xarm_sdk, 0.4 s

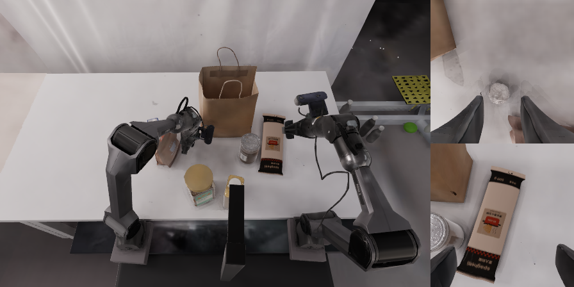R 267 -251 238, 55 8 -83, 14 -99 0, 86. L 347 122 31, 23 11 -97, -96 21 -20, 30. Camera -183 14 900, 51 0 -86, 0 -100 0
right.set_servo_cartesian([267.4, -250.8, 238.2, -179.7, -34.0, 7.9])
right.set_gripper_position(701)
left.set_servo_cartesian([347.2, 122.4, 30.9, -168.3, 9.0, -100.6])
left.set_gripper_position(245)

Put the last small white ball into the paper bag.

right.set_servo_cartesian([267.1, -251.0, 238.1, -179.8, -33.9, 8.0])
right.set_gripper_position(699)
left.set_servo_cartesian([353.0, 122.0, 14.9, -167.5, 8.7, -100.3])
